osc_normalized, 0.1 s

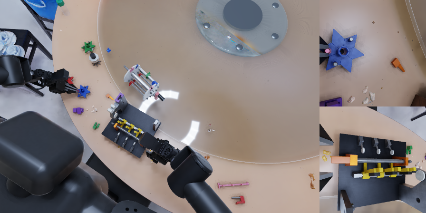R 221 -150 153, 0 50 -87, 100 1 0, 43. L 266 378 40, 26 -39 -88, -83 -56 0, 6. Camera 162 -221 1010, 26 16 -95, 52 -85 0

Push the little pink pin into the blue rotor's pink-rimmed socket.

[0.000, 0.000, 0.000, 0.000, 0.000, 0.000, 0.17, 0.003, -0.001, -0.008, 0.000, 0.000, 0.000, 1.00]
